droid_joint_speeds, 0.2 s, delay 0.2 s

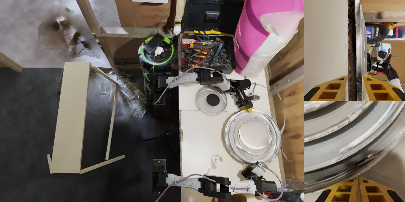R joints -2 144 117 -44 -29 -50, 552 -222 23, 31 48 -82, 81 -59 -5, 0. L joints 0 150 93 43 65 -80, 571 126 54, 40 -91 -10, 8 -8 99, 13. Camera -45 -164 1326, 0 27 -96, 100 1 0

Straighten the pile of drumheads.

[0.06, 0.08, -0.04, 0.13, 0.02, 0.04, 1.00, 0.01, 0.00, 0.02, -0.07, 0.03, 0.02, 1.00]
